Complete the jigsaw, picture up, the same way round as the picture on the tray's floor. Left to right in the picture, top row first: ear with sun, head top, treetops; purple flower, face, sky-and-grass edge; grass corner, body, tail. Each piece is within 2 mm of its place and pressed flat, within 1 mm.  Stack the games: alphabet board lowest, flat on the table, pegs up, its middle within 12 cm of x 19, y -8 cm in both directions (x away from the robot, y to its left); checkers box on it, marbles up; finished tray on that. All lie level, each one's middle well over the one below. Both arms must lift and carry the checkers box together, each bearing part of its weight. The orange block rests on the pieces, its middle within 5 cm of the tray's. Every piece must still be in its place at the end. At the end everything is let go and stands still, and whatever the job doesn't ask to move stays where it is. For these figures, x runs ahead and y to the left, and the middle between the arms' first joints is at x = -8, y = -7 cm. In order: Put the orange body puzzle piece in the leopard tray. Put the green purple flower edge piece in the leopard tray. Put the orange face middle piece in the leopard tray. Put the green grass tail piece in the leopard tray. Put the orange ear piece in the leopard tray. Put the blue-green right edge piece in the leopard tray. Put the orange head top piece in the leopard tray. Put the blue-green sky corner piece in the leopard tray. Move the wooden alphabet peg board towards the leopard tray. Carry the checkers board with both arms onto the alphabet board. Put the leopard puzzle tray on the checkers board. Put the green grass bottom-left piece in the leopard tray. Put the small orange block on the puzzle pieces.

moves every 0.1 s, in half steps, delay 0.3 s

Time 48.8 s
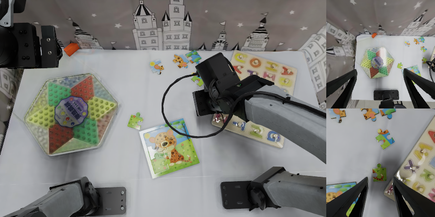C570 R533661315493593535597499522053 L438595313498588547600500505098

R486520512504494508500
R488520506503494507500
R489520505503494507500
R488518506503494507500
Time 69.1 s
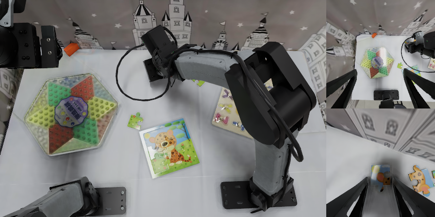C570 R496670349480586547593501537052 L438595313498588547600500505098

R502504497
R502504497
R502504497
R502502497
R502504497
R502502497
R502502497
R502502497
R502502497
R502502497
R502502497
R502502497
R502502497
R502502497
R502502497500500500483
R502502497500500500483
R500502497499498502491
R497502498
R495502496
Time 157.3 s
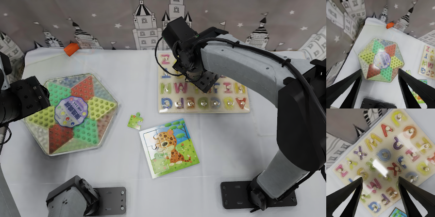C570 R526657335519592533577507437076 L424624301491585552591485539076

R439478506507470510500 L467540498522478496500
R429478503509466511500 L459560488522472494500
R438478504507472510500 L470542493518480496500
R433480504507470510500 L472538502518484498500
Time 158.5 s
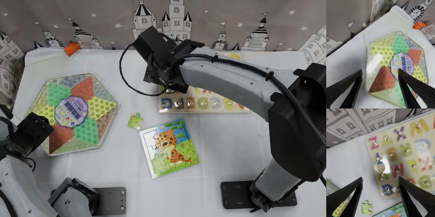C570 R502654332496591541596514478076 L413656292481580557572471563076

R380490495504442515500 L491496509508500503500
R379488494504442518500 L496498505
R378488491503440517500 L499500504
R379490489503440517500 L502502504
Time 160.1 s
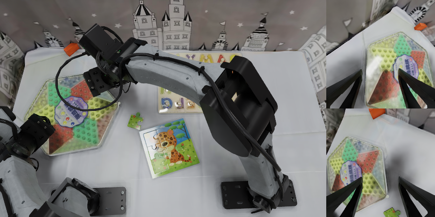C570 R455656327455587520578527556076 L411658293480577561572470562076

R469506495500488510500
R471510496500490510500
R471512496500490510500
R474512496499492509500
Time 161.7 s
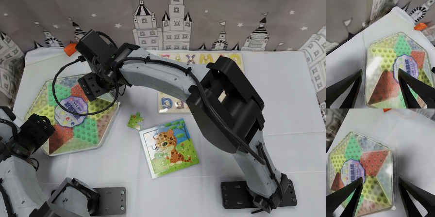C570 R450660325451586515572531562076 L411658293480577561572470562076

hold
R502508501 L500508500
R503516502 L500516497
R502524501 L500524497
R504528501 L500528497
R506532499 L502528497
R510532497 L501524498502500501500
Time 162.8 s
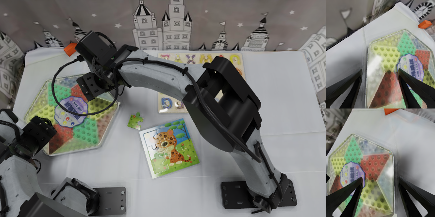C570 R448662326449584516571532563076 L411663293480577560572469563076

R512524494 L503512500
R512522494 L506510499
R514522495 L506510499
R515524493 L507510497
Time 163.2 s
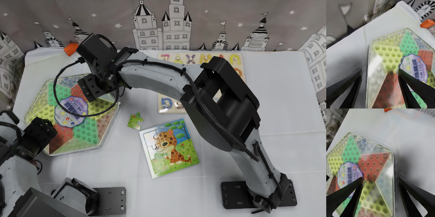C570 R448664326449584516571532563076 L410664293479577560571470563076

R512520494 L507510497
R507512497 L507508497
L504502501
hold
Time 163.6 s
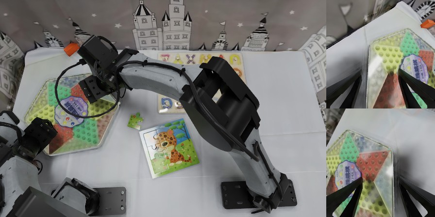C570 R449665326450585515572531562076 L410665293479577561571470563076

hold
hold
R498496499 L503498502
R497492498502500501500 L506496505502502501500
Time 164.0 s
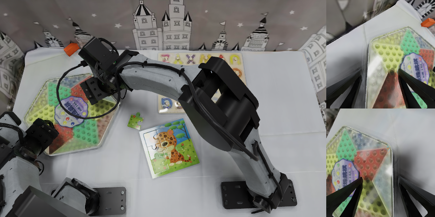C570 R449667325450586514572531562076 L411665293480577561571469563076

R494492495 L508494506502504504500
R492490494502498501500 L510492507502504504500
R492490494 L507494507
R492490494 L504496505
R494490495
R494490495
R494490495
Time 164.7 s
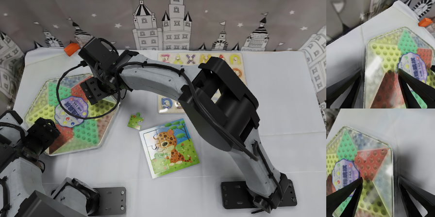C570 R449667325450585514572531562076 L412665293480576562573470561076

R494490495
R496490499
R496490502
R499490504
R499492504
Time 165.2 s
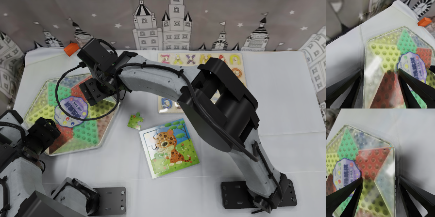C570 R448667324450585514571531563076 L412665294480576562574470561076

R499492502
R500494503
R499494502
R499494502
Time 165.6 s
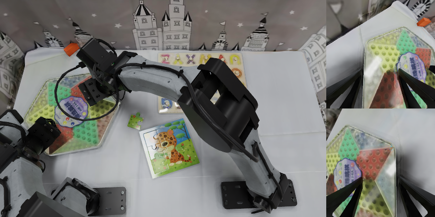C570 R448666324450585514571531563076 L412664294480575562574470560076

R499494502
hold
hold
R496500495 L506500505501502498500
R490500490499498502500 L511500508
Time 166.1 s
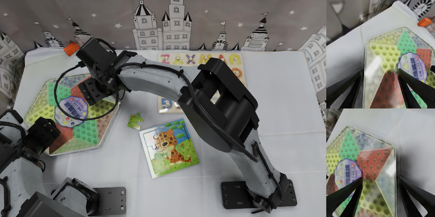C570 R448666324450585514571531563076 L412665294479576562573470561076

R486498485498496503500 L515498511502502497500
R483498483496496505500 L511498508504502495500
R482498480496494505500 L511498508505504494500
R482498480495494506500 L514498508505506494500
R478496476495494506500 L516498509505506494500
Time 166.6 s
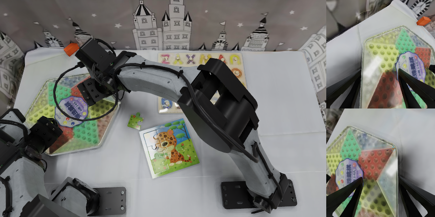C570 R447666324450585514571531563076 L413665294480576562574470560076

R474494471494492508500 L519498511506508492500
R474494471494492508500 L519498511506508492500
R474494471494492508500 L519498511506508492500
R474494471494492508500 L519498511506508492500
R474494471494492508500 L519498511506508492500
R475494472494492508500 L519498511506508492500
R475494472494492508500 L520498510506508492500
R477494474494492508500 L520498510506508492500
R477494474494492508500 L519498511506508492500
R477494474494490508500 L517498510506508492500
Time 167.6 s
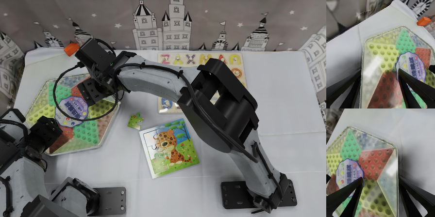C570 R447666324450585514571531563076 L413665294480576562574470561076

R463484463495488514500 L526498512508510486500
R448472453493484520500 L535500513508512481500
R450454459496486522500 L533482519510512483500
R455434467498486523500 L531466522512510484500
R463422473498488523500 L534450525512510484500
R472410480498490523500 L536438526512510487500
R472402480500488524500 L531434532516514492500
R467396481500486527500 L528438533516514494500
R461404479502486528500 L525454528515512493500
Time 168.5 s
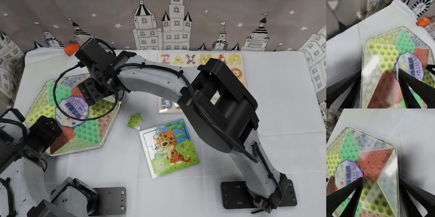C570 R448665324450586514572531562076 L414662294481577561572469562076

R458416477500486527500 L523464526512512494500
R454422474500484527500 L521472522512512494500
R454424474500484527500 L519474521512512494500
R452424475502484528500 L518472523512512494500
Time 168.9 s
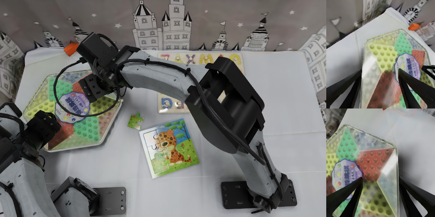C570 R450662325451586515573531561076 L416657296481575564573468560076

R452424475502484528500 L518472523514512495500
R452424475502484528500 L517472524514512495500
R452424475502484528500 L517472524514512495500
R462428475500488527500 L523468529515514493500
R472434475500492527500 L530466534515518493500
R487424481502498528500 L541464539515520493500
R496416485505502531500 L547462541514522495500
R504408491505506534500 L553456546514524495500
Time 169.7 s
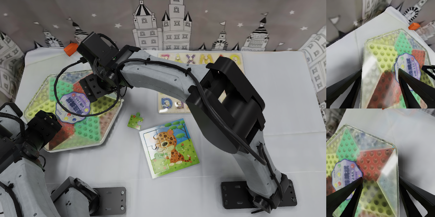C570 R451662325451586515573531560076 L416657296481575563573468560076

R510404497507508535500 L558454547512524494500
R517406500507510535500 L564450551514528495500
R522410504510512534500 L572446554515530493500
R526418504510514534500 L576450559515530493500
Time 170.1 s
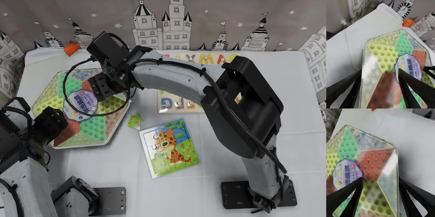C570 R459659325453586519578531555076 L422656299486575564577468554076

R527426507510514534500 L578454563515530493500
R527432510510514534500 L578456566516530494500
R526436512511514533500 L578454573519530494500
R526438512511514533500 L580446577524532495500
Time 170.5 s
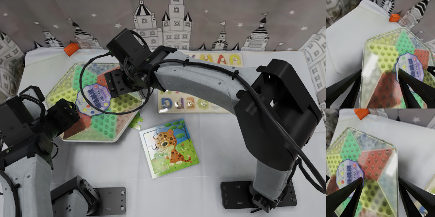C570 R471654326454585526584531545076 L431653305495575565584468544076

R527438514512514531500 L581438583529532494500
R527442514514514532500 L584432585532532493500
R528444515514514532500 L587430588530532492500
R531448515512516531500 L592430588530534492500
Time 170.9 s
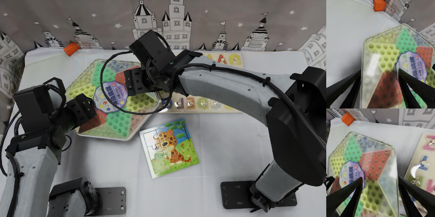C570 R484653326458585532589531533076 L443655309504578563588468534076

R530448517513516529500 L596428589531534491500
R529448518515516531500 L599428589533534489500
R529450521516514529500 L604428588534534487500
R531450522516514529500 L607428587532536486500
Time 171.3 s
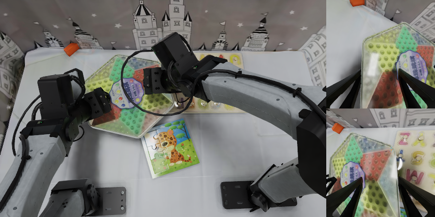C570 R497652327462584539592532521076 L454655315513578561592468522076

R530450524516516529500 L610426587532536486500
R531452522517516527500 L616426586531538485500
R532454523517516527500 L620426584532538483500
R535456523517516524500 L625428580530540482500
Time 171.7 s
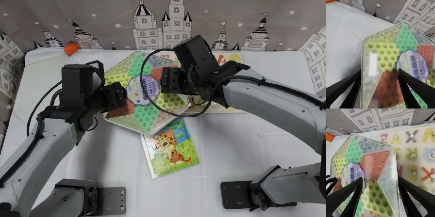C570 R510652327467584544594532509076 L465656320521579558594468509076

R535458523517514524500 L628428575530542479500
R536462521515514523500 L635428570528544478500
R513464519515508523500 L611428558528536478500
R514468518515508521500 L616428554526540477500
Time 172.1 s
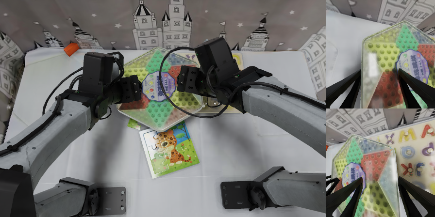C570 R522651327473583549594533496076 L477656326528579555595468497076

R521472515513510519500 L629430551523546475500
R514472515513506519500 L619430547523542475500
R519474514512508518500 L631430540523548472500
R524476515513508517500 L636434534518548471500
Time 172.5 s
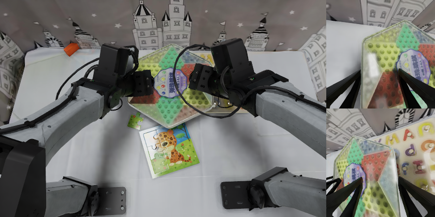C570 R530651328477582552593534487076 L485656331532579553594469489076

R515476513513506517500 L627434532518546471500
R521478512513508517500 L635436528515548472500
R524476515513508517500 L637440522513548472500
R537478517513512517500 L651444523510552473500
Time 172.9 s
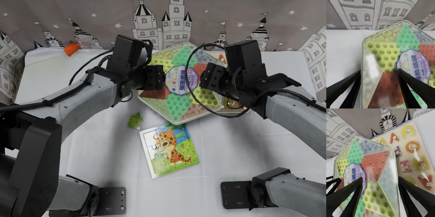C570 R539651328483582554592534478076 L494656335538579549593469479076

R520476517513506517500 L633444514510546473500
R512476518514504515500 L623446507510544473500
R506476519515502516500 L616446503509542474500
R508476520515502516500 L620446505509544474500
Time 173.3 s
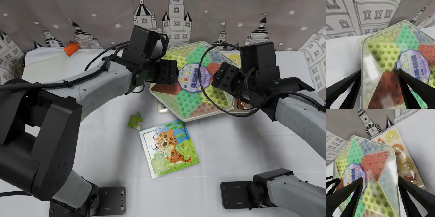C570 R548651328489583555589533468076 L504656340543578545590468470076

R505476521515502516500 L618446501507542473500
R498474520517498514500 L608446497507540473500
R493474520518496516500 L603448493507538473500
R492474521518496516500 L602448492507536473500
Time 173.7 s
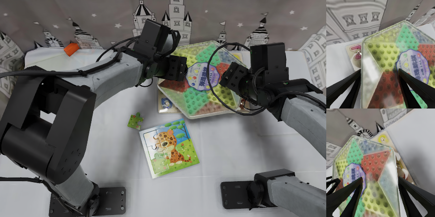C570 R554651327493583555587533462076 L511656342546579541587468464076

R486476522517494514500 L596448490507534473500
R485474524517494514500 L593448491507534473500
R485474524517494514500 L593448491507532473500
R488474523518494516500 L597446491508534471500
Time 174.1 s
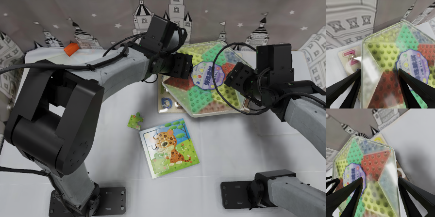C570 R557651327495583556585533459076 L515656344548579539586468460076

R485474524518494516500 L594446489508532471500
R481474523518492516500 L588446487507532473500
R475474524518490516500 L584446486507530473500
R475474524518490516500 L584446486507530473500
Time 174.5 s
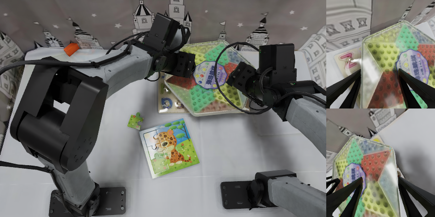C570 R559651327496583556584533457076 L517656345549579538585468458076

R475474524518490516500 L582448485507530473500
R475474524518490516500 L582448485507530473500
R474474523518490516500 L582448485507530473500
R475474524518490516500 L582448485507530473500
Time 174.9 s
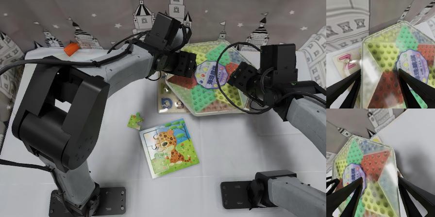C570 R559651327497583556584533456076 L518656345549578538585467458076

R475474524518490516500 L582448485507530473500
R466484530518482516500 L575456488510522475500
R460492535520474517500 L569464493512516477500
R456500537519470518500 L566466498514510478500
R451502536519468521500 L562466500517506480500
R453502535519468521500 L560464502517506480500
R457500533519470521500 L563460501518506478500
R458498531519476521500 L563468498515510479500
R460496528519478521500 L562476496512514479500
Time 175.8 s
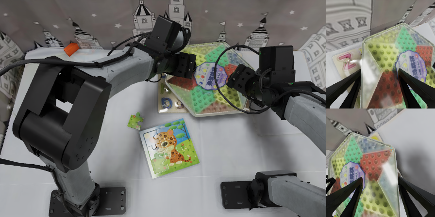C570 R559655328495584554586532459076 L517658345548578540586468460076

R460492525519482521500 L562480493508516481500
R461488526518482520500 L562484493507518480500
R462482529519484518500 L562482493506518482500
R461484526518484520500 L560486489504518484500
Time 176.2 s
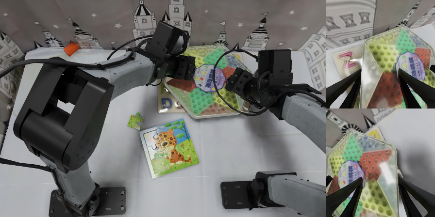C570 R558659327492585552587532462076 L517660345546578543587469462076

R462484525518484520500 L558490485502518484500
R462488522516484519500 L556494481502518484500
R462492519513484519500 L554500480499516484500
R463494517513484519500 L554504477498516486500
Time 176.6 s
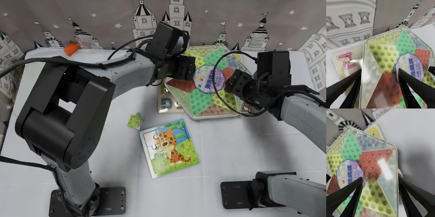C570 R558661327491585552587532462076 L517660345546577543587469462076

R463494517513484519500 L552504476498518486500
R463494517513484519500 L552504476497518488500
R463494517513484519500 L552502476497518488500
R463494517513484519500 L552502476497518488500
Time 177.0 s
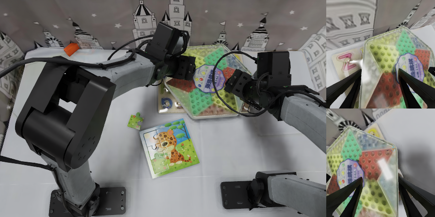C570 R558661327491585552587532462076 L517660346547577544587469462076

R461494516513484519500 L552504476497518488500
R463494517513484519500 L552504476497518488500
R463494517513484519500 L552504476497518488500
R461494516513484519500 L552504476497518488500
R479502509508490513500 L535506486499512492500
R496512499504496505500 L518508496500506497500
R510514493498500499500 L502510504502500501500
R521518485495504494500 L490512510504496505500
R523518485495504494500 L489512512504496505500
R530514479494504491500 L479512515503494507500
R535512479494506491500 L472512519504494508500
R539510474493506490500 L466512523504492508500
R539508474494506488500 L465512521503492510500
R544504473494508488500 L462502525504494508500
R549500473495510489500 L459490530507494507500
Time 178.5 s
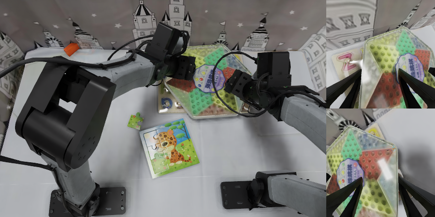C570 R558661327491585552587532463076 L517660346547576545587469462076

R548504475494510491500 L460490528507494507500
R541508478493508490500 L467490525507494507500
R532516479493506490500 L474490523507494507500
R531516481493506490500 L476490522507494507500
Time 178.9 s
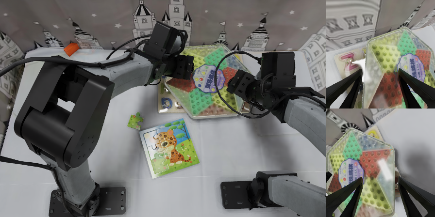C570 R560659326491584553587532463076 L516660347547576544587468463076

R532514483493506490500 L476488522509494509500
R532514483493506490500 L475488524510494507500
R528512485494506491500 L478488524508494506500
R521510488496506492500 L483488520506494505500
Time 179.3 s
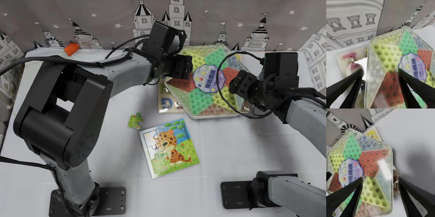C570 R561658325492585553587532463076 L515661347547577544587468463076

R514508491497504493500 L491488516506496505500
R507508493 L499488509
R505504496 L499492504
L502496501
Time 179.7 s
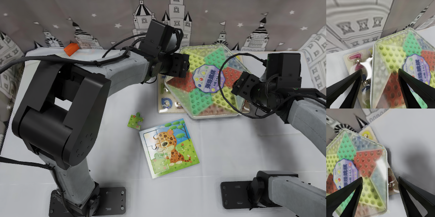C570 R563659324495586551587529461076 L512660348544577546588471464076

L503494500
L503494500
L503496500
hold
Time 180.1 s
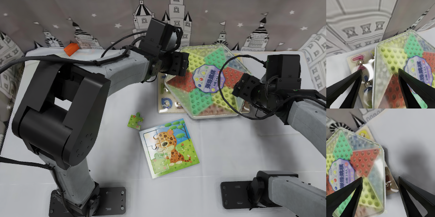C570 R564660323497586550587527460076 L512660349543577547589473464076

hold
hold
R499488502 L501488498498500499460
R499474502 L504476498498500499460
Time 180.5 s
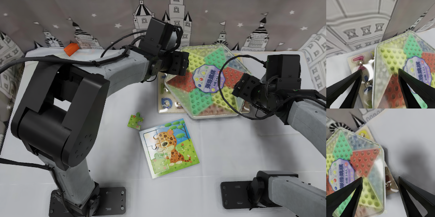C570 R564660323497586550587527460076 L512659350543577548589473464076

R500450500 L503454485500504500466
R499426504 L503442472499508502486
R500406507 L497452443497518508492
R498402503 L496470420495524511500
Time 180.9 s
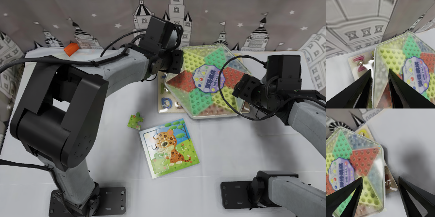C570 R564659322497587550587526459076 L512657350543577548589473464034

R499420494 L496492413492526511500
R500424490493500500500 L492518398488530513500
R499422487493500500500 L490534391486532517500
R500412490494500501500 L490538384486534517500
